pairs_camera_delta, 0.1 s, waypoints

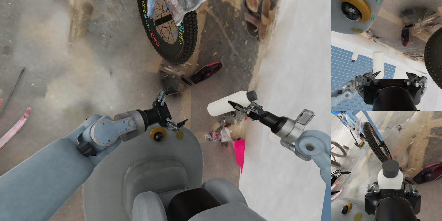R 280 -44 623, -74 -53 42, 62 -29 72, 65. L 65 -18 540, 77 -27 58, -35 -94 3, 103. Camera 836, 37 11 -92

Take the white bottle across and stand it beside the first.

R: position x=+30 y=+4 z=+22 rotation rx=-4.3 ry=+1.1 rz=+4.9 grip=-40 | L: position x=-11 y=+5 z=-8 rotation rx=-0.4 ry=-0.4 rz=-0.5 grip=-1
